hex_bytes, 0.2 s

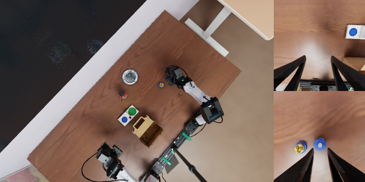R 240 1277 273, -19 93 33, 86 0 51, 35. L -170 1162 -236, -19 97 16, 67 1 74, 61. Camera 1345, -1 99 13, 100 1 0

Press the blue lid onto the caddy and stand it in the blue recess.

7E38028798047FE7FDA0D8008008008008008005C5
